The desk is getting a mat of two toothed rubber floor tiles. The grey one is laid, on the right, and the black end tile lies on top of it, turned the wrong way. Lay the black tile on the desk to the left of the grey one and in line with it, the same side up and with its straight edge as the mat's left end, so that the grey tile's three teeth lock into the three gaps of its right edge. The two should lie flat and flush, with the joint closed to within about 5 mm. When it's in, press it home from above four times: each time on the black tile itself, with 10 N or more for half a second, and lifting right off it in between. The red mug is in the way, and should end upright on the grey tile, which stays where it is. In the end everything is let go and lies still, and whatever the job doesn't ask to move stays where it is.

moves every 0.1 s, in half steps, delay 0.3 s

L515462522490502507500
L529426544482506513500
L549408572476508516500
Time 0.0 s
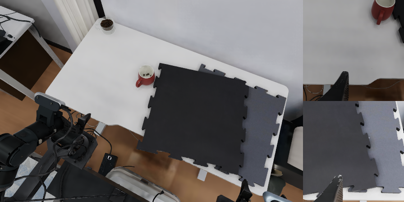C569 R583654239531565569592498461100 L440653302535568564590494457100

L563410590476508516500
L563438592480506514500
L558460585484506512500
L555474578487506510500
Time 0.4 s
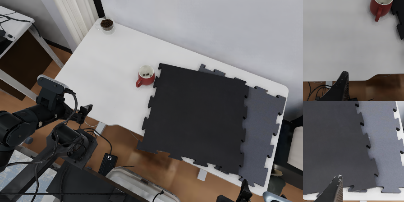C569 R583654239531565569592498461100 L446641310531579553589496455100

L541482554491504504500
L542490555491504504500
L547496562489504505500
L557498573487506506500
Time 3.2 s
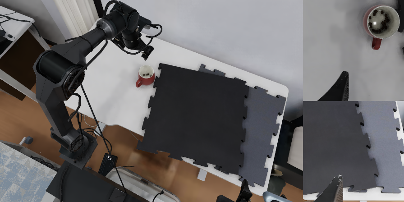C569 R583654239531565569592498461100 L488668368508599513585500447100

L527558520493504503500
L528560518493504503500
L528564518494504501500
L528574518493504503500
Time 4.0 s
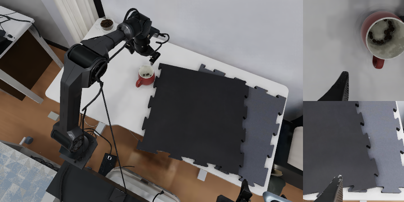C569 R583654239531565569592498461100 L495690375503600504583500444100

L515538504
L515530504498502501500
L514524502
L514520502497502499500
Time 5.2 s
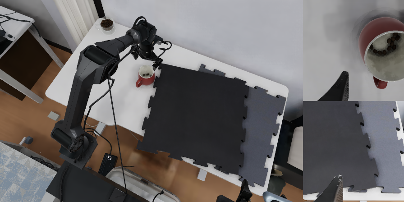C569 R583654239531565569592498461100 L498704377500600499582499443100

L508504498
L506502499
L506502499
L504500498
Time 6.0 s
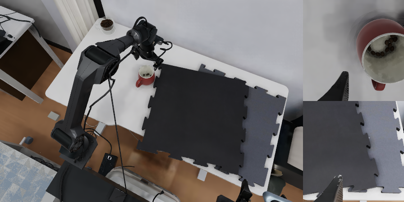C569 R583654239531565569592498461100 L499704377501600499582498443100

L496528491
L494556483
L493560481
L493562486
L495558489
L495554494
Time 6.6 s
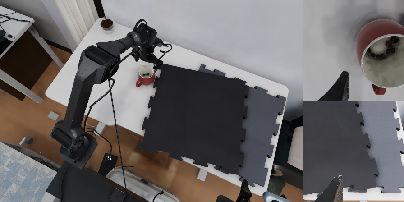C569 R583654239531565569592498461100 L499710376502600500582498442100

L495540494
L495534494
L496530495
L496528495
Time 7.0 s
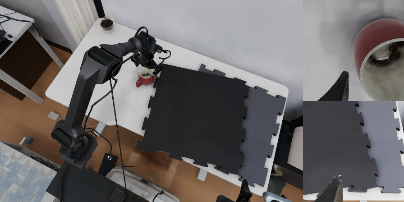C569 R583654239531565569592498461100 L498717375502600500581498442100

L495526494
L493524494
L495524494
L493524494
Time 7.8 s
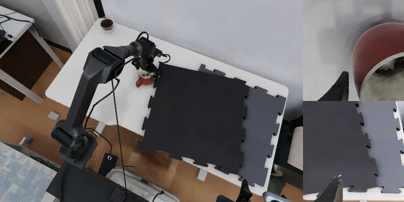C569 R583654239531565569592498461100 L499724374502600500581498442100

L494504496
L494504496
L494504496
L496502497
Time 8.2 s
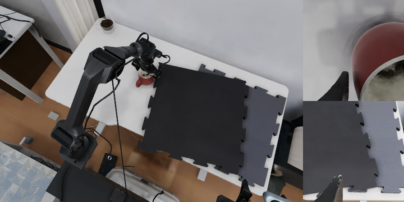C569 R583654239531565569592498461100 L498725374502600500581498442100

hold
hold
hold
L498502501501500502460
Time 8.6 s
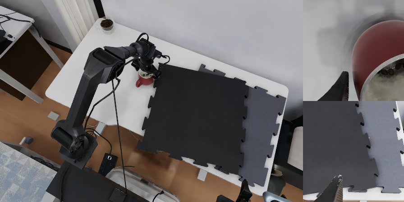C569 R583654239531565569592498461100 L498725374502600499582498442100

L498500501501500502460
L500500500500500500460
L500500500500500500460
L500500500500500500460
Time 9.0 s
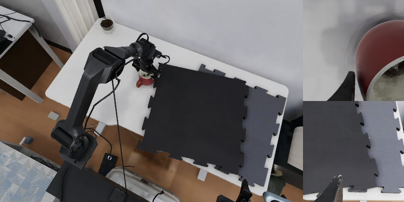C569 R583654239531565569592498461100 L498725374502600499582498443089

L497466499
L496432500
L469424504
L446422512
L452440516
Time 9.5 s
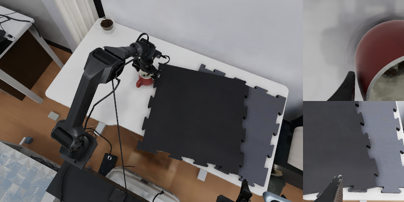C569 R583654239531565569592498461100 L497725373501600499582498443089

L438462518502502499490
L429472518
L423474519503504496490
L420474522506504495490
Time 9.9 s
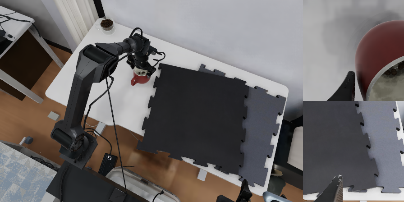C569 R583654239531565569592498461100 L490718373500600498582499443089

L416474529508504494490
L420474527506504495490
L421474524506504495490
L420474522506502495490
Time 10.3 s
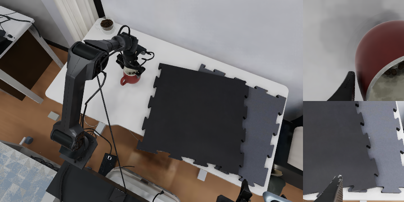C569 R583654239531565569592498461100 L475717374499600496581498441089

L420476522506502495490
L418476523507502497490
L418478523507502497490
L420476522507502497490
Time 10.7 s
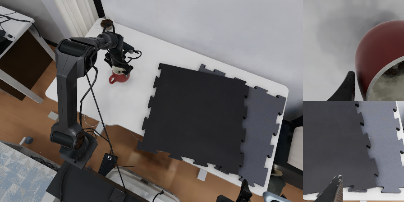C569 R583654239531565569592498461100 L463717375500600496580498440089

L416478524507504497490
L415478522505504497490
L415478522505504497490
L415478522505502497490
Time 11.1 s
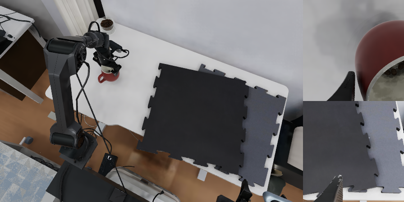C569 R583654239531565569592498461100 L449717377500600496580497440089

L415478522507502497490
L416478524507502497490
L415478527507502497490
L414478528507502497490
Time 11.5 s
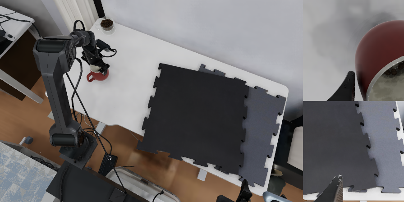C569 R583654239531565569592498461100 L435717378501600496579497438089

L414480523505502497490
L412488520
L414494519
L435492517
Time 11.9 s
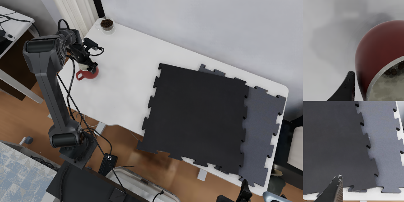C569 R583654239531565569592498461100 L421716380502600498578497438089

L445498515
L451502514
L461502516
L476506514
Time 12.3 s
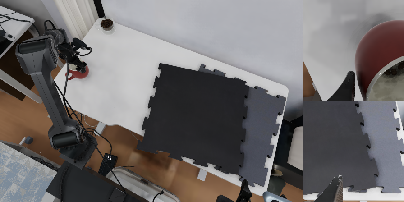C569 R583654239531565569592498461100 L408718381502600498578497438089

L486508513
L493500514
L495500518506502499490
L494498520507502501490
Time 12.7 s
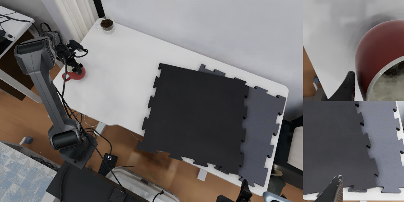C569 R583654239531565569592498461100 L403722381503600496578495437089

L494496520507500501490
L494496520507500501490
L492496521507500501490
L492494520507500501490
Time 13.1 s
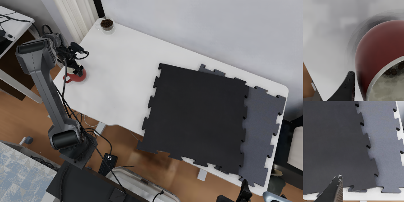C569 R583654239531565569592498461100 L403725380503600495577494437089

L493498519507500501490
L494502516506500499490
L494502516506500499490
L494502516506500499490
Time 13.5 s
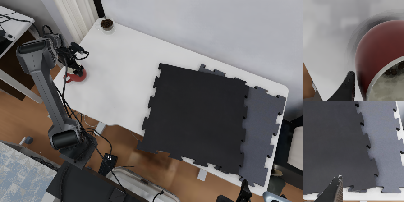C569 R583654239531565569592498461100 L403725381503600496577495437089

L494502516506500499514
L496500515506498499512
L496500515506498499510
L497496512
L497496508
L497498504
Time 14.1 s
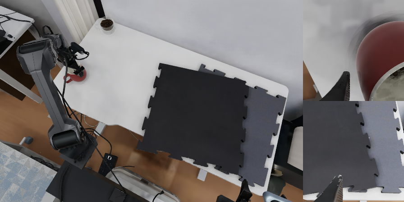C569 R583654239531565569592498461100 L403726382503600497577496436098

L496498502
L496498502
L497498504
hold
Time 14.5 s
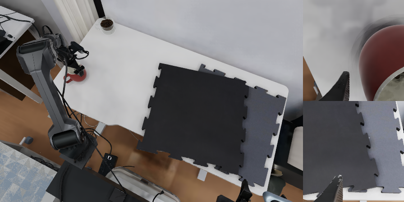C569 R583654239531565569592498461100 L403726383504600498577496437098

hold
hold
hold
R506500513497508508500 L499470498
R511500528492514517500 L499440498
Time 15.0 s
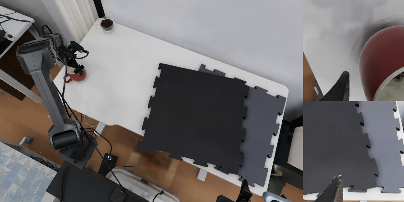C569 R583654239531565569592498461100 L403726383504600499577497437098

R514500535492520520500 L500420500
R519500544493524523500 L505408497498502501500
R523500549493526523500 L513408494
R519500544495524522500 L514426491496504502500
R521504543494524520500 L541452487497512504500
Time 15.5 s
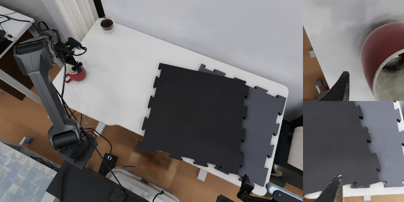C569 R585656243530572562589503454100 L402716384503600500578498437099

R524510546495526522500 L567474484496520506500
R521510541496524520500 L573488481494522505500
R523512540496524520500 L581500479494524505500
R522516538495524518500 L581506479496524506500
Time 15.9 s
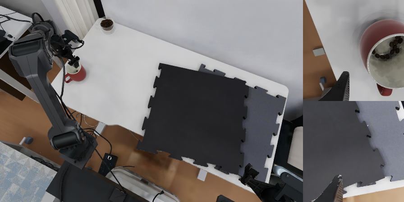C569 R588658249528579554581510442100 L406706384502600500575499433099

R526520541495526518500 L590510480497526508500
R526524541495528518500 L593510480497526508500
R528528540495528518500 L593510480497526508500
R531530536494528516500 L591510481497526508500
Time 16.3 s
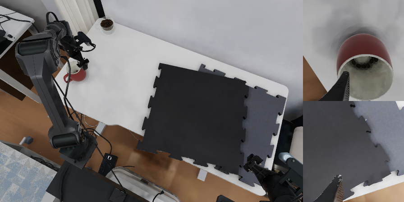C569 R591661254526584548573515433100 L417707381500600498566498425099

R524518526496518511500 L559506485498518505500
R523522525496520511500 L561506484498518505500
R524528526495522513500 L569508483499522507500
R527538529494526516500 L581510479497526508500
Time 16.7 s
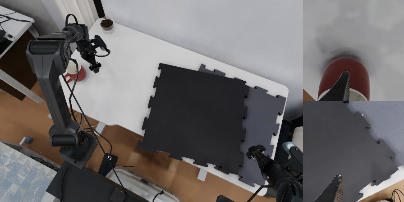C569 R594666260523588540561519423100 L432709379496600497554499416099

R521524521496520511500 L562508482498520505500
R521528521498520510500 L559510481496518506500
R521536521495524513500 L568514479496520506500
R526544523493528514500 L579516476495524509500
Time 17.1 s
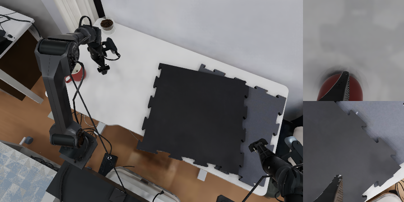C569 R597671263521592534551519416100 L443709378493600497544501410099

R526552523493530514500 L591518477495528509500
R526556518493530514500 L590516480495528509500
R526556518493530514500 L588514480495528509500
R519536513496522511500 L556510482497518508500
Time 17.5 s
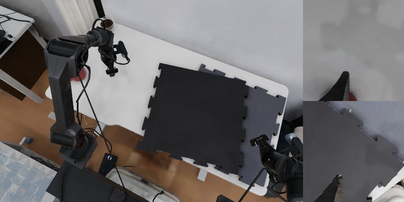C569 R600678265518595527540518410100 L454711376490600498533501406099

R519538511496522511500 L555510481495518509500
R518546509496524511500 L563512479495520509500
R521560508493528512500 L578512478496524511500
R516542506495522509500 L557510480495518509500
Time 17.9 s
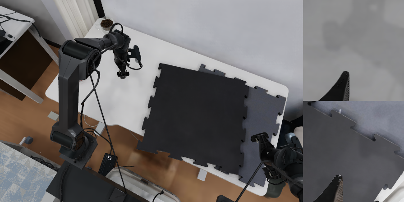C569 R603687267514597520526516405100 L467713374488599499520502402099

R515544504494522507500 L557510480495518509500
R514550502494526510500 L561510480495520509500
R517564499492530511500 L574512478496526511500
R513544500494522507500 L556508478495520509500
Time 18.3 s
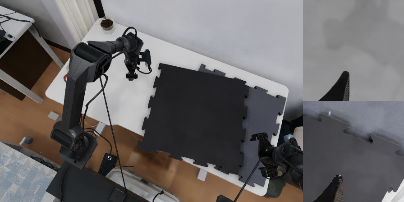C569 R605695267511598514514513402100 L478715373485599500509501400099

R512546497494522507500 L556510478495520509500
R511554495493524508500 L561510480496522511500
R511562490492528511500 L568512479496526511500
R510548493494522507500 L554508479496522511500
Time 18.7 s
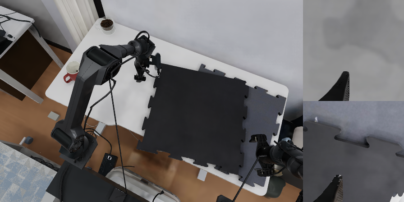C569 R607703267507599509502509400100 L489717371483598501498501400099

R507540492496520506500 L543508479495518509500
R506536493495518504500 L534506484497516508500
R505536491495518504500 L533506485497514508500
R504532494495516504500 L530506484497514508500
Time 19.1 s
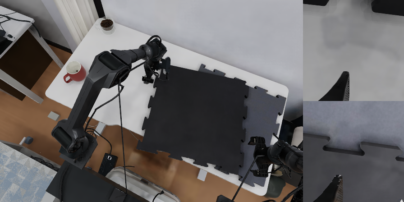C569 R608711265503600504490504401100 L500718369480598502487500401099

R504526494497514504500 L524504486497512508500
R504522494497512504500 L518504487497510508500
R504520494497510504500 L514502487497508508500
R505518496496510502500 L514502487497508508500
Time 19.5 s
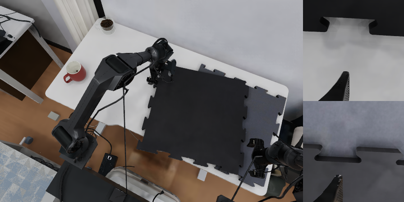C569 R608717264501600501483501401100 L506719368479598503481499402099

R503518496496510502500 L514502487499508507500
R503516496496510502500 L514502487499508507500
R503512496 L507502488499508507500
R503508496 L501500488498506505500
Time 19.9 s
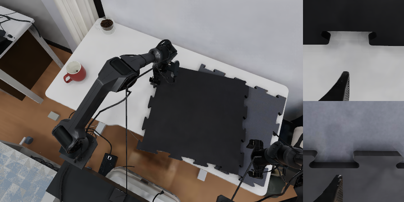C569 R608720263500600499478499403100 L509720368478597503477498403099

R504504498 L498500490498504505500
R504504498 L498500490498502505500
R503504496 L498500490
R503504496 L498500490
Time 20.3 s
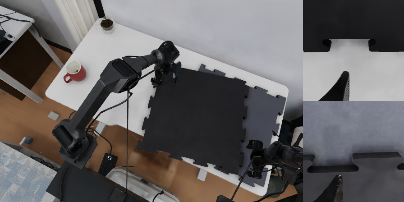C569 R608721263499600498476498403100 L511720367478597504475498403099

R503502496 L498500490
R502502499 L499500494
hold
hold
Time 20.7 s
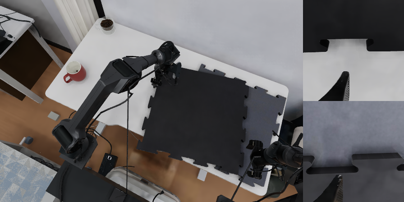C569 R608721263499600498475498403100 L510720367476597503475497403099

hold
hold
R496522506 L494526501
R494542512500498500500 L491548500
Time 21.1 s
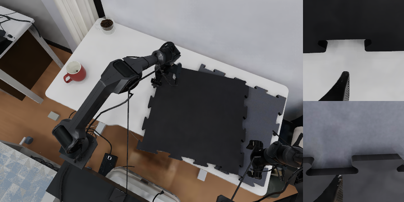C569 R608721263499600498475498403100 L510720366476597503474497403099

R494536512 L492546502
R494534512 L495548503
R495534509 L496542506
R495536509 L495540509
R497524508502496499500 L495532509
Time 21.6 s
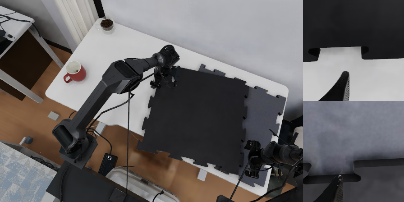C569 R608727263499600498475497403100 L509726365474597503473495404099

R496520506 L497528508
R497518504 L500522509
R497518504 L502522508
R497518504 L502520510
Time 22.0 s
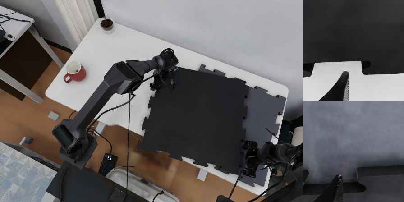C569 R608732264499600498475498403100 L508732365474596502473495404099

R497516504 L503518512505498496500
R497516504 L503518512505498496500
R497514504 L504514514505498496500
R497508504 L503510512
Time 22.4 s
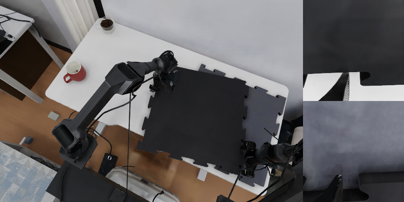C569 R608735264499600498475498403100 L508735364473596502473494404099

R496504502 L505504511
R496500502 L506500513502498495500
R496500502 L506500513502498495500
R496500502 L504500509
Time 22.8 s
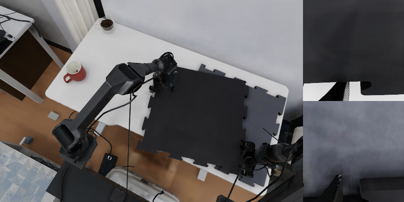C569 R608737264500600498475498403100 L508737365473596502473495404099

R495500503 L502500504
R496500502
hold
hold
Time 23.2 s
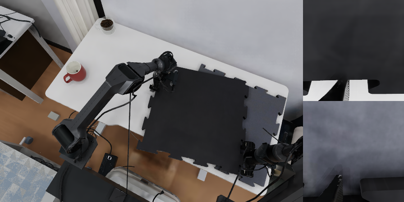C569 R608737264500600498476498403100 L508737366475597503473496404099

hold
R500500500500500500460 L499502498500500500460
R499500498500500500460 L501502497500500500460
R499500498500500500460 L499500498500500500460
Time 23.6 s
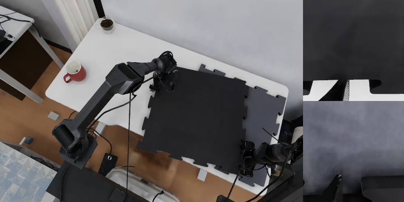C569 R608737265500600498476498403100 L508737366475597504474497404099

R500500500500500500460 L499500498500500500460
R500500500500500500460 L499500498500500500460
R500500500500500500460 L499500498500500500460
R500500500500500500460 L499500498500500500460
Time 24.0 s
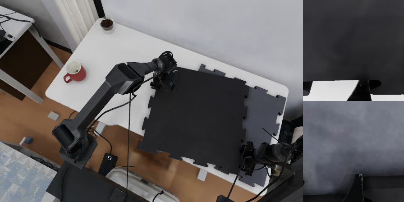C569 R608737265500600498476498403065 L509737366475597503474497404066

R500496500 L497494499
R500490500 L500486500
R501480502504500498490 L502472504504500498490
R502470504 L503458507505500497490
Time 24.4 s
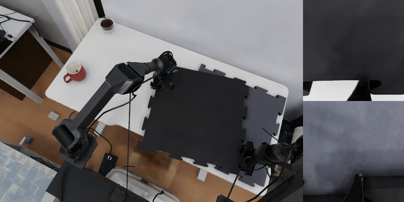C569 R608737265500600498476498403065 L509737366476597503474497404066

R507460510508500494490 L504442509507500497490
R508450512508500494490 L508426512509500496490
R510448522509500491490 L502414514512500497490
R509448529511496490490 L500402520514498496490
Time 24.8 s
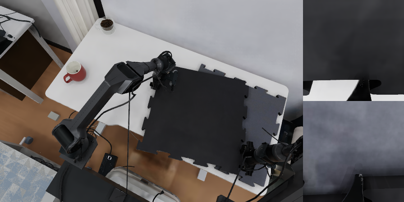C569 R607736264500600499476498403065 L508737366477597503474497404066

R509454542513494490490 L489404523514494493490
R508460554514492491490 L480410527516492492490
R505464571515488490490 L465416528518488491490
R503466581515486490490 L454422529518486491490
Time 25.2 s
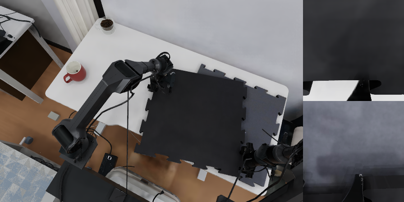C569 R605732262499600496478496402065 L503736361475597500476494403066

R509466575517488490490 L472422535518490491490
R506466579518488491490 L470426534518490491490
R502468583518486491490 L463430529518488491490
R499468587516484492490 L452434525518486491490
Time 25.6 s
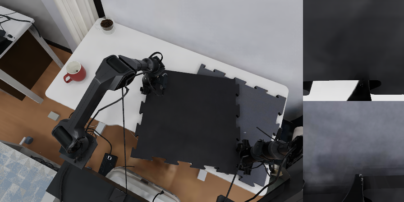C569 R601732267499600495486495401065 L492735358475597498483494402066

R493468592516484492490 L447438523517486494490
R488468592515484495490 L443442520515484495490
R486468593515484495490 L441444519515484495490
R494468580515488495490 L458446524515488495490
